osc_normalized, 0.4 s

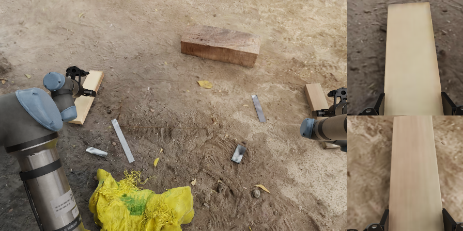R 612 -704 58, 48 -9 -87, -4 -100 8, 68. L 794 437 40, 42 -5 -90, -20 -98 -4, 74. Camera 70 -4 1056, 49 0 -87, -4 -100 -2

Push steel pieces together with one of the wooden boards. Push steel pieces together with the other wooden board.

[0.031, 0.027, 0.039, -0.015, 0.044, 0.198, 0.39, -0.154, -0.018, 0.076, 0.036, 0.044, -0.094, 0.24]
